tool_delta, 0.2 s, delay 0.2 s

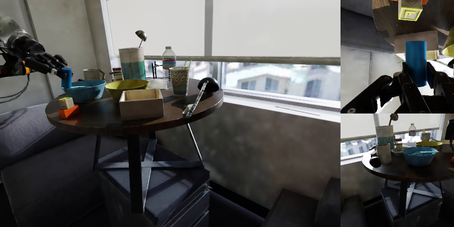R -339 88 613, 81 56 -20, 22 2 98, 29. Camera 227, -2 36 93, 100 5 0

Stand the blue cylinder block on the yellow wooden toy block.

R519488487503469507472
